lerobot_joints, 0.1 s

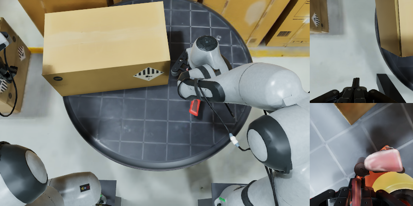R joints 10 12 10 -136 -5 146 -35, 475 -134 72, 0 -1 -100, 85 -52 1, 16. L joints 16 -14 15 -132 5 118 28, 397 561 272, 0 0 -100, 0 -100 0, 0. Camera -15 32 1179, 35 0 -94, 3 -100 1
{"right_j1.pos": 10.3, "right_j2.pos": 11.6, "right_j3.pos": 9.8, "right_j4.pos": -135.8, "right_j5.pos": -4.9, "right_j6.pos": 146.1, "right_j7.pos": -34.6, "right_grip.pos": 18, "left_j1.pos": 15.9, "left_j2.pos": -14.0, "left_j3.pos": 15.4, "left_j4.pos": -132.2, "left_j5.pos": 4.9, "left_j6.pos": 118.1, "left_j7.pos": 28.2, "left_grip.pos": 0}

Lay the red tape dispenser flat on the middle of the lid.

{"right_j1.pos": 10.3, "right_j2.pos": 9.9, "right_j3.pos": 10.1, "right_j4.pos": -136.0, "right_j5.pos": -3.4, "right_j6.pos": 144.8, "right_j7.pos": -35.6, "right_grip.pos": 0, "left_j1.pos": 15.9, "left_j2.pos": -14.0, "left_j3.pos": 15.4, "left_j4.pos": -132.2, "left_j5.pos": 4.9, "left_j6.pos": 118.1, "left_j7.pos": 28.2, "left_grip.pos": 0}
